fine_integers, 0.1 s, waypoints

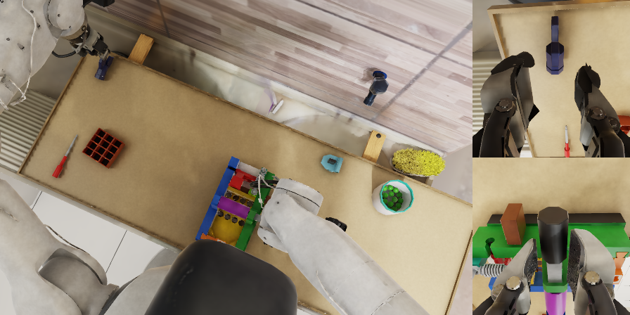R 270 -56 136, 0 -2 -100, -100 0 0, 26. L 477 491 114, 9 -1 -100, -5 -100 0, 33. Camera 189 1 1060, 19 8 -98, 40 -91 0
26956,-5590,13564,22151,-22133,217,2582,47683,49073,11388,31305,-755,1459,3292

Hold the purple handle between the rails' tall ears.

26839,-5607,13532,22165,-22088,205,3200,47637,49021,9957,31374,-837,1473,3246
